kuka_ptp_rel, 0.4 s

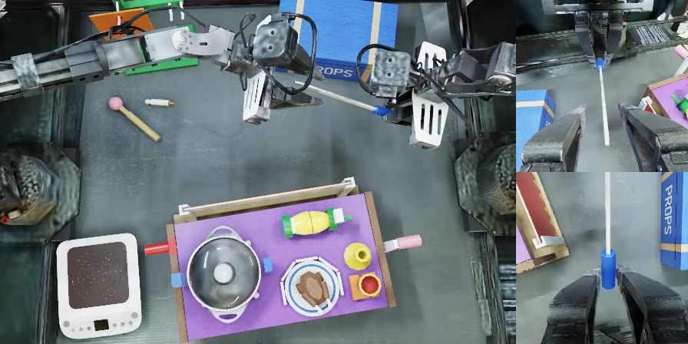R joints -23 -30 36 6 58 -14, 90 -198 214, 7 42 -91, 99 -17 0, 14. L joints 21 6 9 -63 29 74, 112 -76 268, -14 -88 -45, -99 16 -1, 32. Camera -163 12 949, 21 1 -98, -2 -100 -1

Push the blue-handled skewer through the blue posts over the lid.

R: PTP_REL {A1 -0.03, A2 0.00, A3 0.00, A4 -0.02, A5 0.01, A6 0.27}
R: GRIP(0.0)
L: PTP_REL {A1 -0.09, A2 0.13, A3 -0.08, A4 -0.01, A5 0.00, A6 -0.04}
L: GRIP(0.0)
